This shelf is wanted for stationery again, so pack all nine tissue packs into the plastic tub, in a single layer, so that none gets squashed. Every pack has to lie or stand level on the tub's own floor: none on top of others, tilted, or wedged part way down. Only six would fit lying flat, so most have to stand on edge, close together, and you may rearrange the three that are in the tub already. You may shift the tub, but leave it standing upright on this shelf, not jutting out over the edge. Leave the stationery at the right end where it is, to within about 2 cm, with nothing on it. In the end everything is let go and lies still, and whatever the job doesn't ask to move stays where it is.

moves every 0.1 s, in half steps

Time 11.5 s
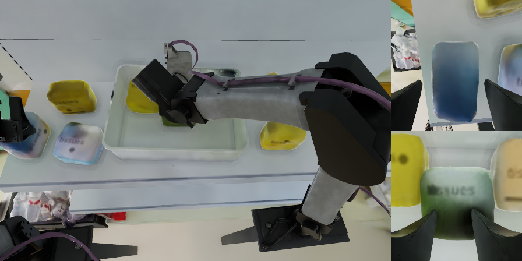C562 R492635347499567574600500501046 L393630320502575566600500496080

R506514533496502498500 L503512497496500498490
R506512553 L503504499500500500486
R507512566496504498500 L500502500500500500491
R505514565494502498500 L500500500500500500483
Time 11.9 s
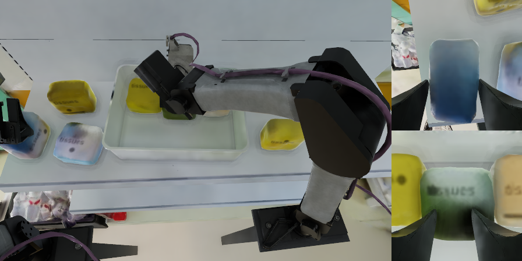C562 R492635354502566575600501497046 L393631320503576565600499496062

R502512562493500497500 L502498501500500500488
R502514542493496497500 L502498501500500500481
R502514520493496497500 L500498500500500500485
R502494512493496497500 L504480500500502500489
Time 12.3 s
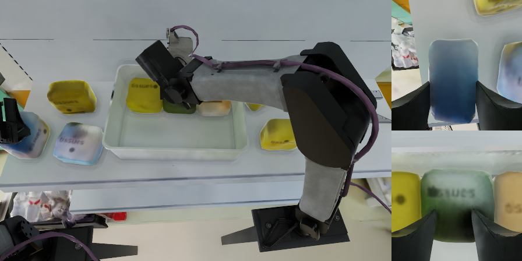C562 R492635359503567574600500496046 L393631320503576565600499496052

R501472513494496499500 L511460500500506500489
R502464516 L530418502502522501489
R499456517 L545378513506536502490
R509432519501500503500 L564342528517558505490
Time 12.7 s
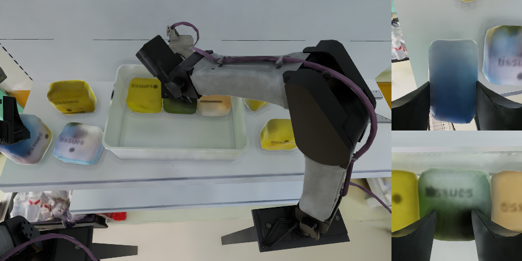C562 R494634359505570571600497496046 L399623316512582557599495487052

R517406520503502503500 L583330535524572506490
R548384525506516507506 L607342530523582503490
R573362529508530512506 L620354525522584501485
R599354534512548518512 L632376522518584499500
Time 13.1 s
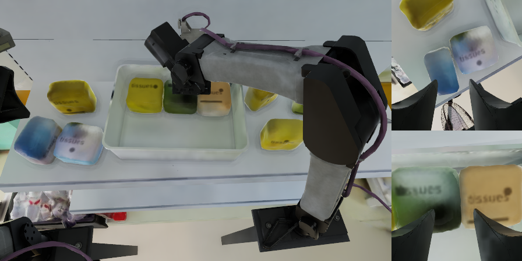C562 R506628358517575564599489488053 L416600318534579551586496449041

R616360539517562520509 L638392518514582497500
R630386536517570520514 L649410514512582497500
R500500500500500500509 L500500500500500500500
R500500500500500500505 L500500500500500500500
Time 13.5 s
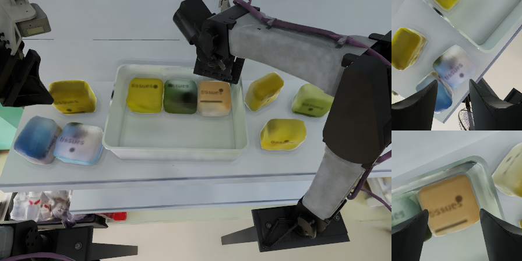C562 R520622361530576558593490465067 L430592319547578541568498427041

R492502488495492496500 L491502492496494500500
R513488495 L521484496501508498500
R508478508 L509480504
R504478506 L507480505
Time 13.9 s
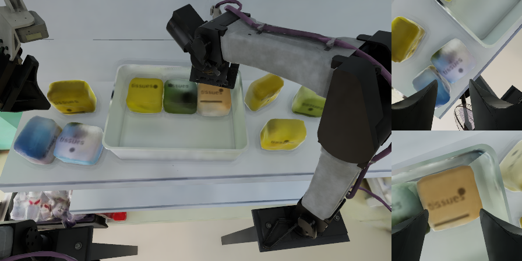C562 R520624359530577556594487468067 L429593318546580539569496428041

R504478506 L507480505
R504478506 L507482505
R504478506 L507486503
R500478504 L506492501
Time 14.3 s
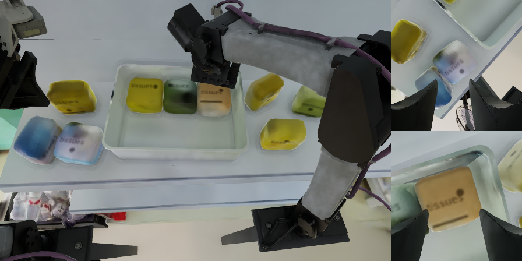C562 R520624359531577556593487467067 L430591319546579540568497427041

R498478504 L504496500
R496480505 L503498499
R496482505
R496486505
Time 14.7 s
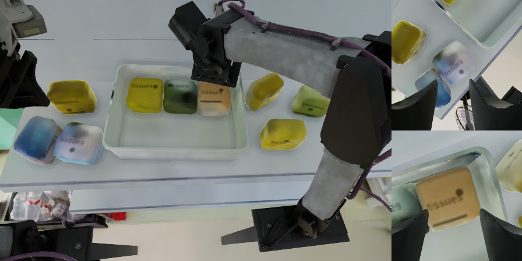C562 R521622359530576557594488467067 L430591319547579540568497427041

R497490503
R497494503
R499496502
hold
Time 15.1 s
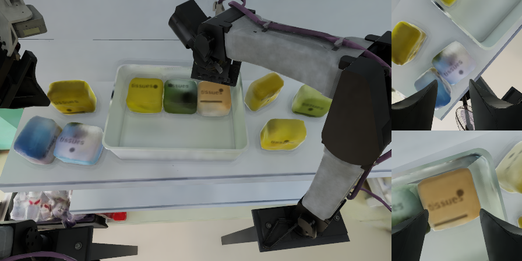C562 R520621359530576557594488467067 L430591319547579540568497427041

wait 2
R515494504501508503500 L487506501500492500505
R533490505501516503500 L474514500500484500505
R570476510504534506507 L442530497503464499514
R596464515506548511507 L414546492503446497512
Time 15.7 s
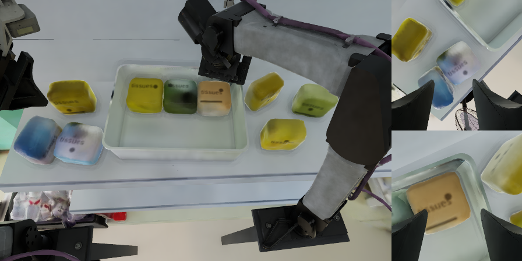C562 R528619360535577553590488459072 L425593320543577547575499433053

R620454521512562514510 L399566483502432496521
R629452523513568514506 L397580482499424497515
R623474522514568513509 L412598482497424497520
R617494522515568511506 L429608483495424496512
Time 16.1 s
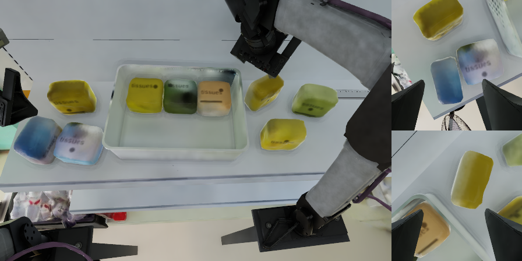C562 R550612363546578542571495430083 L411604321525572564593500463079

R585516515512554507505 L452594480493438497511
R561524511511542505500 L465578476491448496505
R529524504506524501500 L473548482494462499500
R516526498501514498500 L478530484494474499500
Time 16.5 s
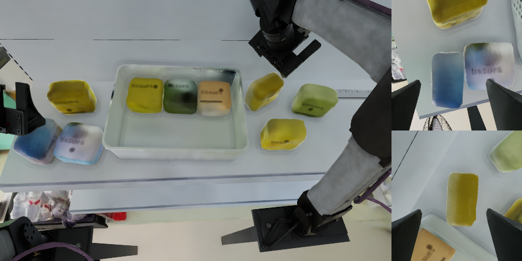C562 R559612365550578538557503418086 L408613319514573567598497483087

R509526493497508497500 L483518488495484502500
R509526493496506494500 L485516489497488503500
R509526493496506494500 L487516490497490503500
R509526493496506494500 L487516490497490503500
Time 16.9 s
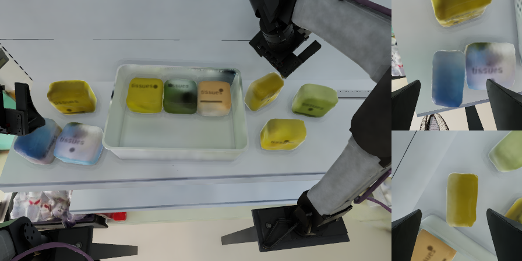C562 R559613365551577537555503417086 L407614319512574567599497486087

R507524494495504496500 L488512493498492504500
R504518495 L491508496498494504500
R501514498 L493504497
R501512498 L496502498
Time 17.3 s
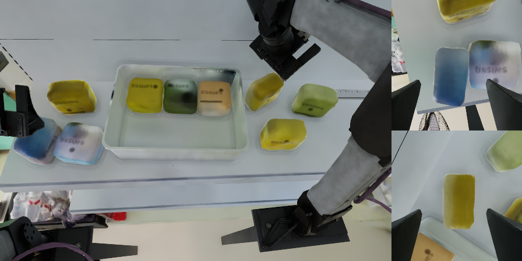C562 R560614365553577536554502416086 L406615318508575566599498489087

R500510500
R500504500
hold
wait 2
L501512498500504500500
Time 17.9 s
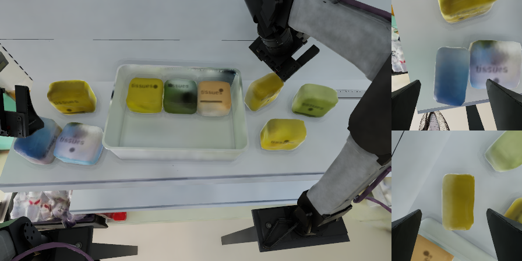C562 R560615365553577535554501416086 L406615318508574566599499490087

L502522496500508500500
L503544493497512501500
L506556492497518501500
L510566491497518501500
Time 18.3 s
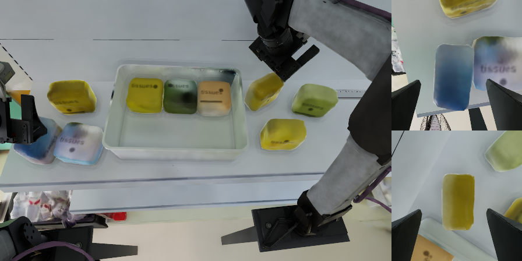C562 R560615365553577535554501416086 L405623317508575566599500488087

L511568494498514499500
L511558494496512498500
L511550494495510496500
L503524497499504502495
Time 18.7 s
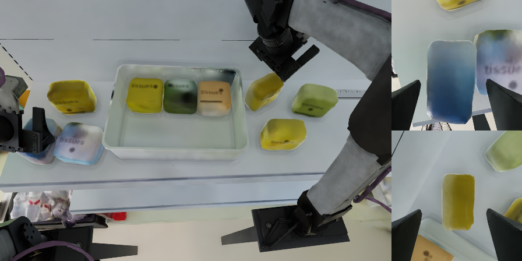C562 R560615365553577535554501416086 L405631316509575565599501485086

L494508499504500506495
L493498501504500506487
L496496500502500505490
L498498499500502504486
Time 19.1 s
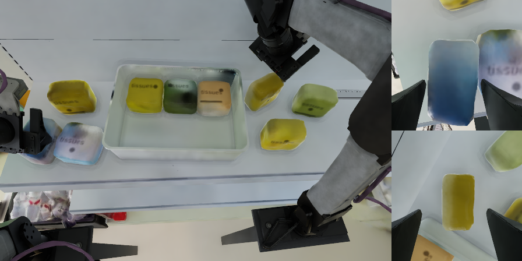C562 R560615365553577535554501416086 L405631316507574567599503486071

L498500499499502502491
L500500500499502502483
L500500500499502502488
L500500500499502502481
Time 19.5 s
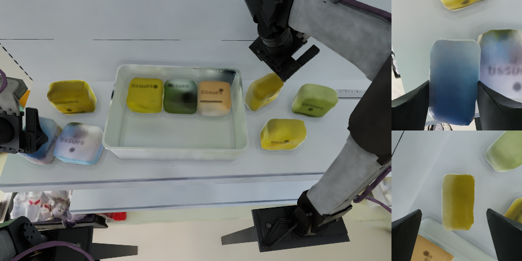C562 R560615365553577535554501416086 L404631316507574567599503486055

L502500501499502502485
L504484500499504502487
L509466499500506500487
L523426503500520500488
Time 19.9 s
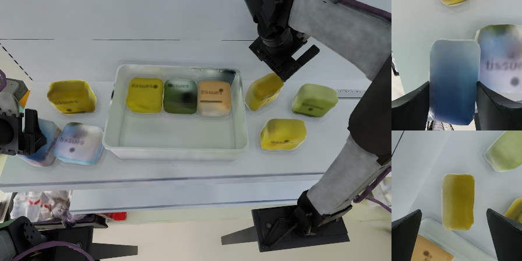C562 R560615365553577535554501416086 L405631314508577564599502485054

L535390515504532502490
L556354531513552501490
L576342535518568499490
L597352533515578496490
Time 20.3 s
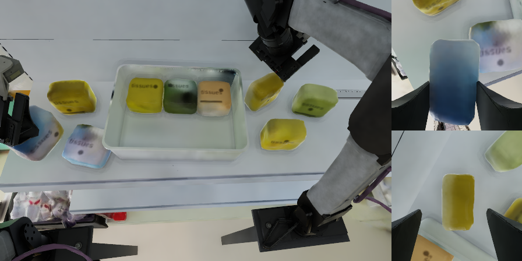C562 R560615365553577535554501416086 L412612313521579558593502463053

L611362530514582493490
L625374527512584492490
L633382524512582492490
L643402522509580493490
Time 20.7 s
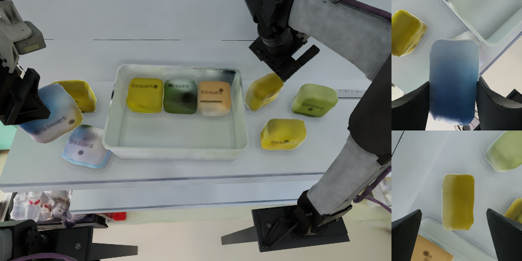C562 R560615365553577535554501416086 L431594316545578543569500428053

L649418518508578492490
L650456514506578492490
L648486511504576491490
L628526505501572492490
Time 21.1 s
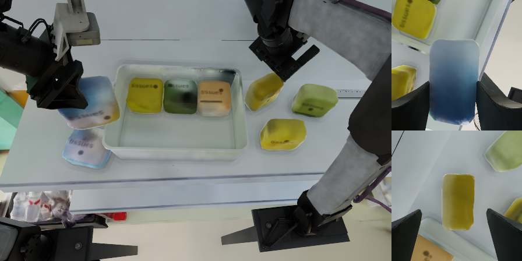C562 R560615364553577535554501416086 L453590318559578521534500406053

L610548503501568492490
L579546503504554491490
L558546497501544492490
L536528492499530491490
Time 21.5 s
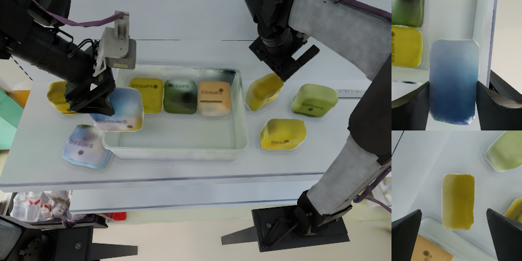C562 R560615364553577535554501416086 L462598319562578506510500400053

L527512492499520491490
L522502494499512491490
L522500494497508492490
L520500493495506491490
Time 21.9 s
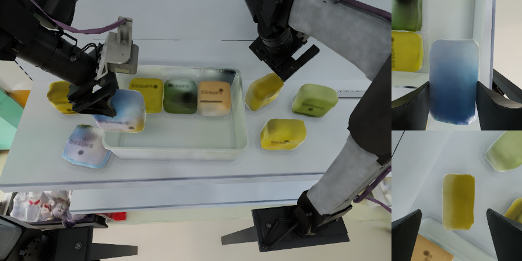C562 R560615365553577535554501416086 L463599319563578505506502400053

L520500493495506491490
L518500494496506494490
L512500497497504497490
L507500499
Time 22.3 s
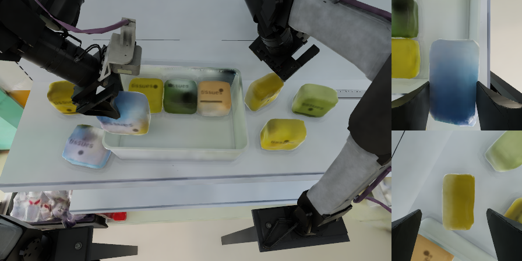C562 R560615365553577535554501416086 L465599318565576501503499400053

hold
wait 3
R491512496 L501502503
R481524494499502497500 L501506503
R482548490499504497500 L503520503
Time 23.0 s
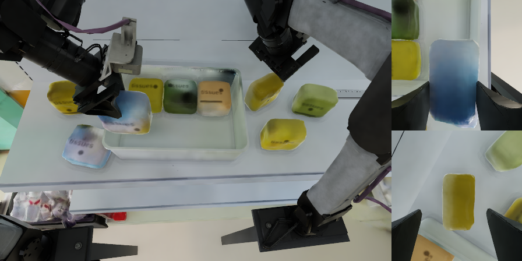C562 R559616365553577535554501416086 L466599319566575502502501400053

R489570489498506495500 L504532502
R496580485496506494500 L501548494
R500582485496506494500 L499554493
R500568485496504494500 L496558489
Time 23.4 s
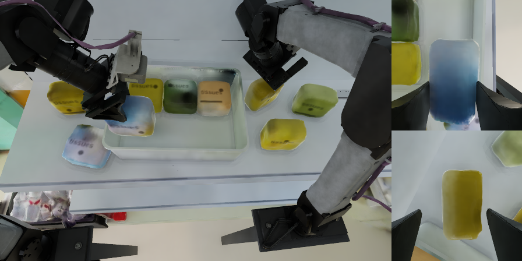C562 R558626365554578533552501415086 L467606320566575502502501400053

R501554483496502494500 L495558487
R512536488498504495495 L487566490
R522526490498508495495 L480568496
R520518489498506495488 L477568497
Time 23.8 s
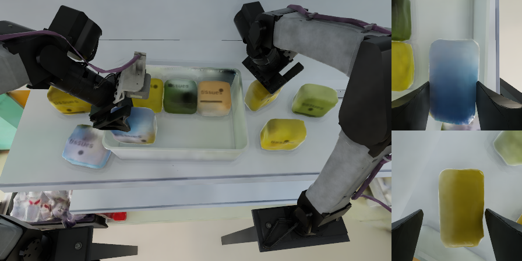C562 R559630365554578533552500414080 L467617319566575501501501400053

R516518487498506495490 L479568498
R514518488498504495485 L479568498
R512516488498504495490 L480568496
R512516488498504495483 L483554495
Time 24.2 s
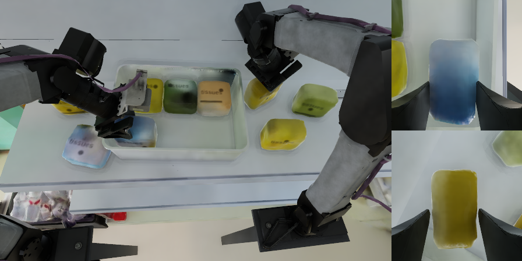C562 R559630365554578532551500414062 L466627319566575501501501400053

R510516487498504495488 L485542496
R508512491500504496481 L494526493497502501490
R507510490499502497485 L501518487497504501490
R504490491497502497488 L501512487497504501514
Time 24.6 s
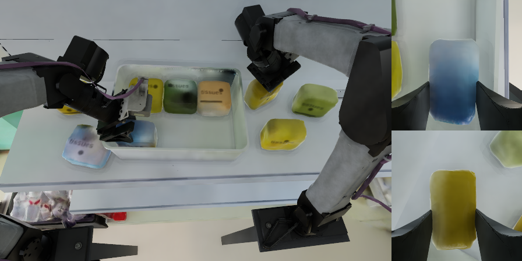C562 R560631364556576532549500413052 L466630319565576500500501400054

R504468491496500498489 L498510490497502501513
R497420497498496499489 L497500492502500501509
R489378504503490503490 L498490495504500500500
R470354513510470507490 L497468497512500497500
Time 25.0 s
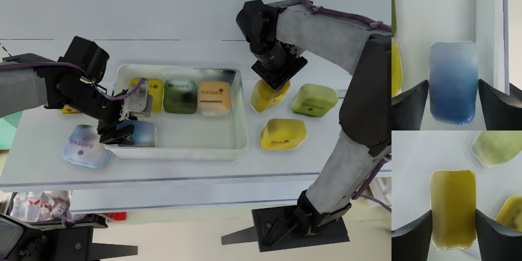C562 R562624361559576526550492414052 L466630318566575500499501400065

R456344512516452509490 L496444498520500493500
R439358489512428507490 L480428487525498493500
R421376475508410506490 L463428475523498492500
R408400461503398503490 L422440464514494497505
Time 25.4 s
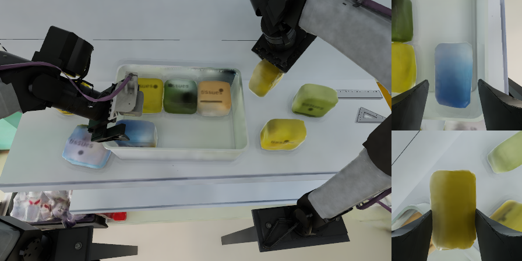C562 R555605360544575548574500432052 L464619316569572508499513401066

R406424445494394498490 L388450467506492501505
R403440441493392495490 L368452498505492504507
R399444442497390497490 L365446531507496503505
R396446438498390499490 L373442583516500503507
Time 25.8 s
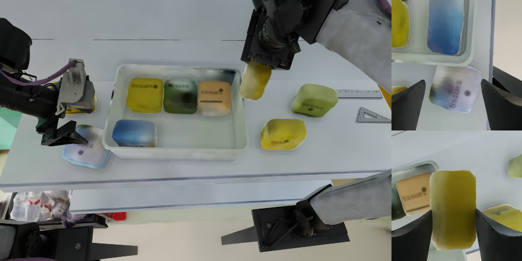C562 R541597352518577562597497476052 L442611314567574510508506401074

R395446435500390500490 L380458607516502503505
R390450436502388501490 L395488623514504504507
R389454433501388503490 L404506628511502505505
R387460430503388503490 L421526625507500505507
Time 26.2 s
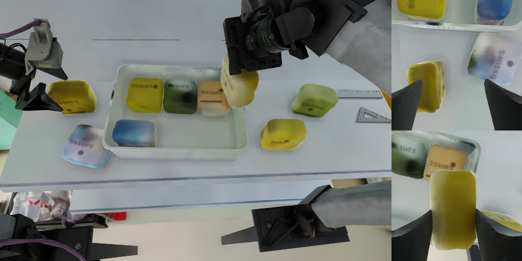C562 R527594343487579560596496526052 L426610335566574513509510401083

R385460427504388506490 L430540618504496506500
R384462424505386509490 L447540588500496504500
R384462426506386511490 L458532563499494506500
R385472427507386514490 L467514536501496507500
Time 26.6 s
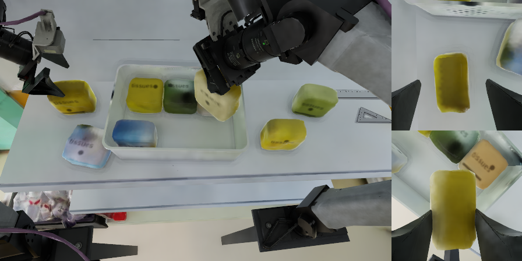C562 R513595333461581544572497570052 L421617349566574513509508401086

R384482431507386514490 L472500519502496505500
R393498435506390516490 L475498507502496505500
R400508438504392515490 L477498503500496504500
R422504449506410516490 L478500501499496506500
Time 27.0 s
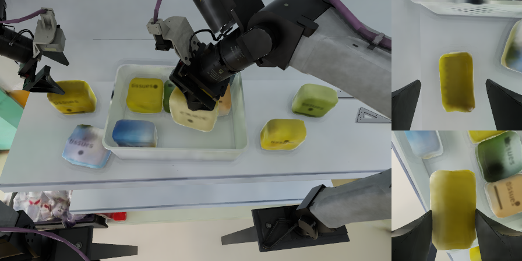C562 R500601325446582519532499595052 L420617350566574513509510401086

R437502458504426515490 L477500503499496506500
R454484470506448518490 L480500500500496504500
R465476476504464517490 L487502501
R470472478504476517490 L494502498
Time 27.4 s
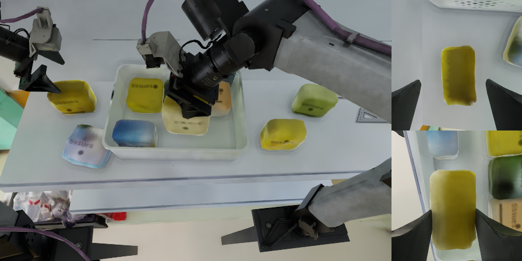C562 R496603323442581508512499599053 L418617351564575515511510401086

R473472482503482514490
R475472483501484513490
R477474482501484513490
R480474485502488512490
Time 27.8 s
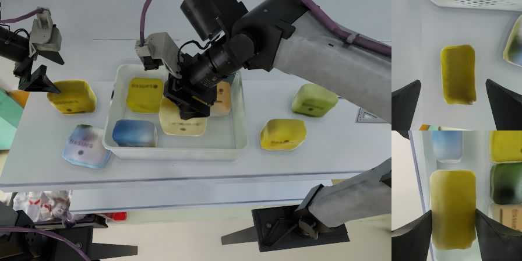C562 R495603322439579505508499600053 L417617351564576515511510401086

R484476491502492510490
R490478498503496508490
R493480501504498506490
R497484503
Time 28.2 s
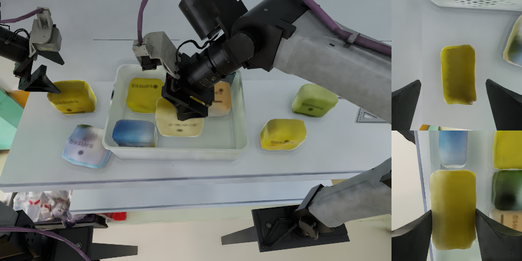C562 R493601321437578503504499600053 L417617351564576515511510401086

R499488502
R501492503
R502494501
R502496501
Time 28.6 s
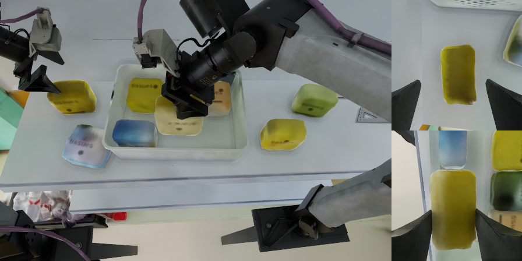C562 R493600321436577504504499600053 L417617351564576515511510401086

hold
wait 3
R500502500 L499512497494498499500
R502504496498500499490 L496522494487496499500
R501514494497498501490 L496548483483494499500
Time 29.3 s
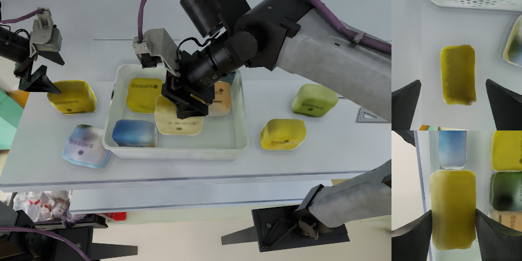C562 R493600321436577504504498600053 L418618350564576514511509401086

R501526492 L495572476477492497500
R504544486 L495580476481492498500
R509564480492498494490 L496576485487494501500
R509578480490498493490 L496560489491496501500
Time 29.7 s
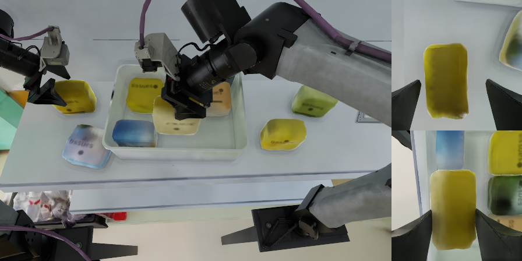C562 R492603321434575506504496600053 L417629348564576511513503401086

R506582481492498494490 L497546492491496501500
R506588481492498494490 L494524508497496501496
R506592481490498493490 L490508524506496502495
R507592483490500493490 L491504520506498502488
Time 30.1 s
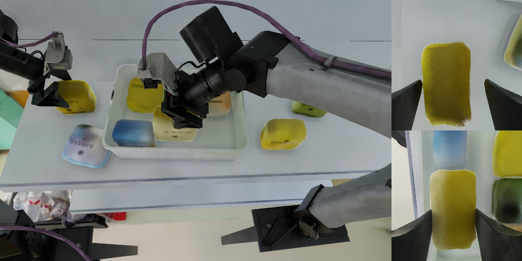C562 R491613321433574506503494600053 L417632349564576512513504401080

R505592483489500491490 L492502514501498503490
R506594481487500490490 L493502510499498502486
R508598482488500488490 L493502510499498502490
R512588481486500487490 L493500510501498503483
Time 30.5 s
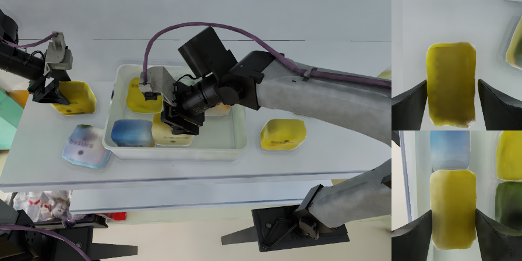C562 R489621321432573506502494600053 L417632349564576512513504401062

R515576480488500488490 L493498510501498503488
R512558481489500491490 L494498508501498503481
R513550480489498491490 L495498507500498500485
R513546480489498491514 L497480507506498502488
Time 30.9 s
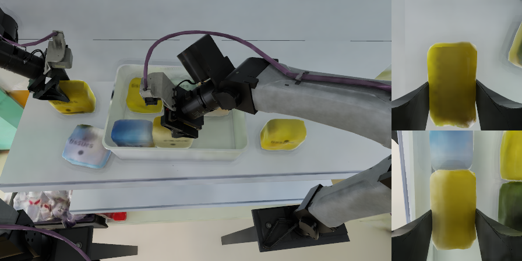C562 R489624321432573506502494600054 L416632350563576512514504401053

R513546480489498491512 L498460506512498503488
R512536481490498493508 L500414504524500506488
R512528481492500494500 L500368504538500508490
R512504481496500500500 L520326500542502509490
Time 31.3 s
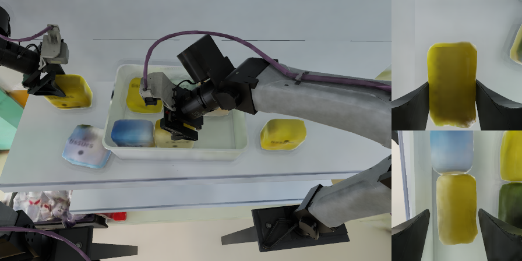C562 R489624321432573506502494600064 L416623351561577519514513402053

R513482484502500505500 L538312492536502507490
R530466487503500508500 L576334480517506501490
R547464487503500508500 L608362470502508496490
R585480489496498500504 L636392462492510494490
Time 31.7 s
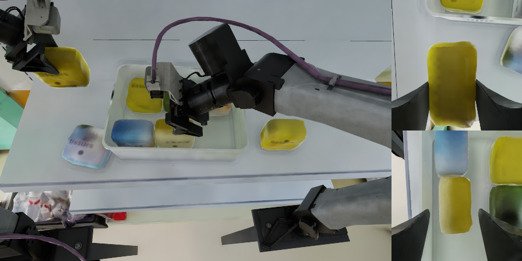C562 R492613320426567510502488599065 L426599348561577522511519402053

R621492497492500492500 L644408457487508494490
R640492503491498492507 L651440452483508495490
R644484503492494492505 L654468451479506493490
R641472506495490496506 L637514450476504494490
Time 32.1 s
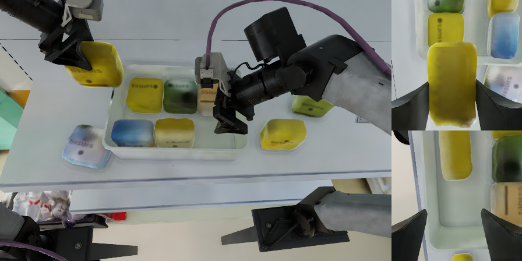C562 R517609320432573507507497600072 L451590342564576511503512401053

R631456515503486499500 L621542456476502496490
R629456523507484503506 L584558462476500496490
R631466525510482502505 L555560463477500499490
R630504527508482501507 L529540473483500499490
